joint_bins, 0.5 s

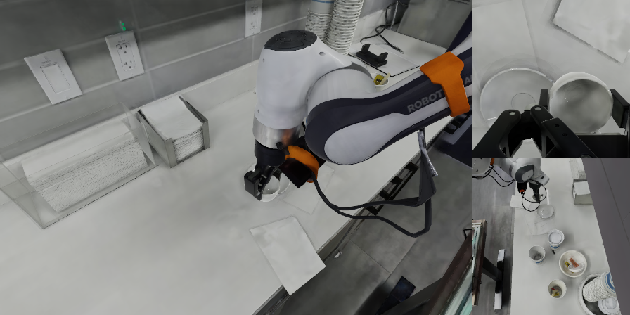R joints 4 17 29 -117 -12 132 34, 499 308 81, 0 0 -100, -12 99 0, 64. Camera 271 598 574, 52 -44 -73, -64 -77 1

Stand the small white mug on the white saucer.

123 135 121 134 127 130 116 66
